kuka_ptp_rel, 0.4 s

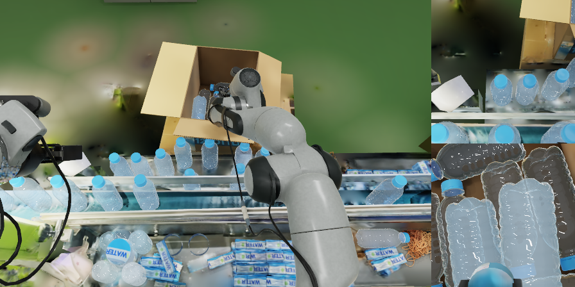R joints 6 79 6 -54 -2 156 31, 845 -104 3, 39 11 -91, -35 -90 -26, 33. L joints 3 -65 6 -158 3 123 6, 349 296 507, 50 0 -87, -1 -100 0, 89. Camera 49 -30 1068, 49 -1 -87, -1 -100 0

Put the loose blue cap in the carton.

R: PTP_REL {A1 0.18, A2 2.58, A3 0.01, A4 3.11, A5 0.06, A6 -0.54, A7 -0.19}
R: GRIP(0.0)
